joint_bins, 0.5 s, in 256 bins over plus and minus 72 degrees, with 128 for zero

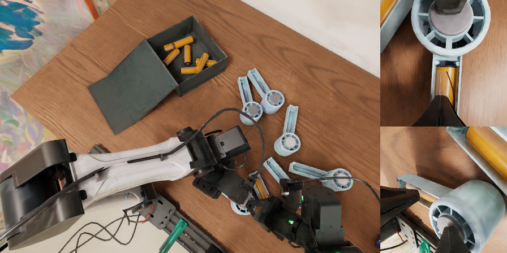R joints 43 78 33 -13 -33 49, 157 10 68, -4 68 -73, 2 -73 -68, 0. L joints -31 69 32 -38 22 55, 158 91 53, 3 -44 -90, -100 -5 0, 0. Camera 57 118 704, 26 21 -94, 61 -79 -1

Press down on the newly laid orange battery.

128 128 127 129 128 128 0 128 130 125 129 122 128 0
